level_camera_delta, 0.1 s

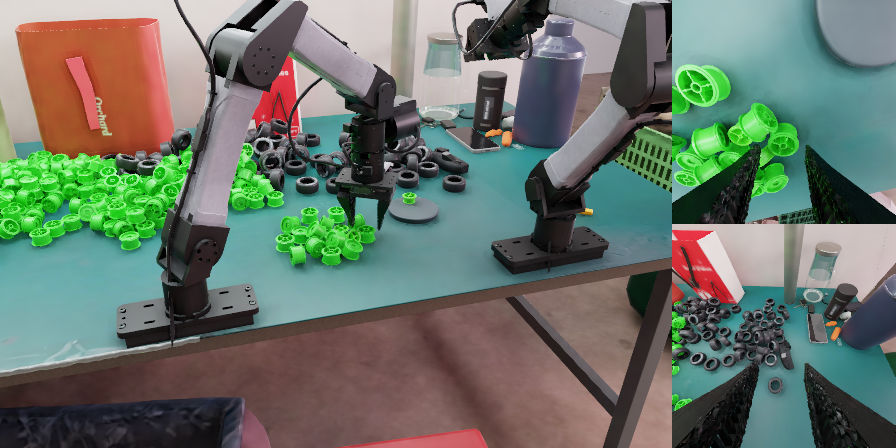R 281 260 1169, -24 58 77, 96 1 29, 49. L 55 509 938, 0 100 0, 97 0 -26, 49. Camera 547, 0 48 88, 100 0 0

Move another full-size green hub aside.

R500500500500500500501 L501514501500500499501
